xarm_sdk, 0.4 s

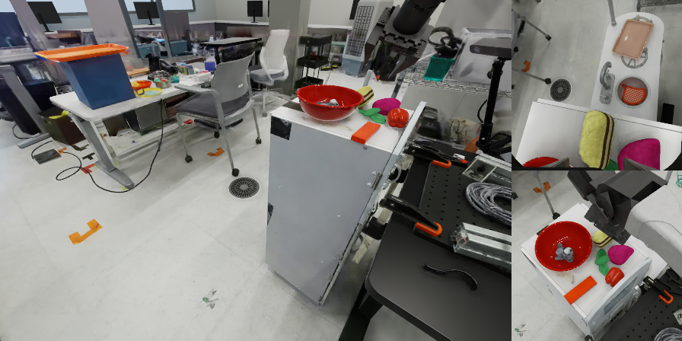R 503 -64 96, 34 -50 -80, -94 -24 -25, 62. Camera 361 544 226, 52 -58 -63, -75 -67 -1
arm.set_servo_cartesian([503.2, -63.9, 96.2, -162.5, -33.1, -85.6])
arm.set_gripper_position(709)

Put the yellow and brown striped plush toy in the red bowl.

arm.set_servo_cartesian([502.8, -64.3, 90.2, -164.0, -32.8, -84.6])
arm.set_gripper_position(718)
